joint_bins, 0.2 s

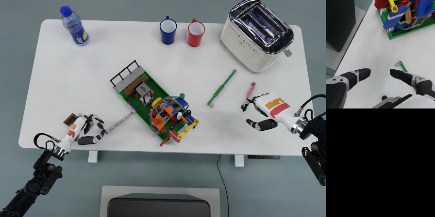R joints 105 -69 -45 88 -57 -2 28, 412 -273 225, -2 54 -84, 90 38 22, 28, tips -8 107 204, -9 158 208, -16 119 145, -37 123 145, -55 128 144. L joints -9 40 -42 -73 62 9 -37, 379 228 91, 11 -96 -26, 99 8 10, 31, tips -16 119 185, -11 177 185, 1 134 131, 21 141 129, 39 150 128. Camera 182 -12 1023, 29 1 -96, 4 -100 0

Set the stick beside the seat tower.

128 128 128 128 128 128 128 78 128 128 128 128 128 128 128 128 128 128 128 128 128 128 128 127 128 128 130 138 130 129 98 128 128 128 128 128 128 128 128 128 128 128 128 128 128 128
